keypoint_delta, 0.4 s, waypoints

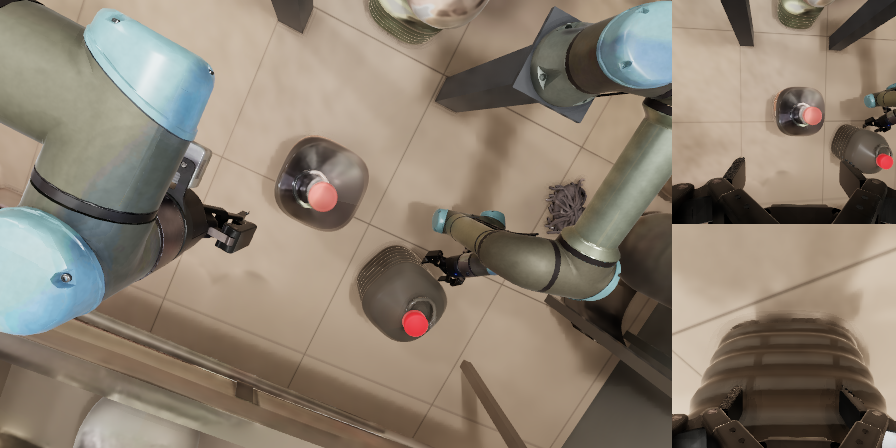R 402 1379 -491, -43 82 -38, 67 0 -74, 88. L -140 543 -96, 10 99 -5, 90 -12 -42, 87. Camera 1531, 4 97 -22, 100 -5 0

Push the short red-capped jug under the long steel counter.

R486491485500498497499497496 L500500500504500499496501502
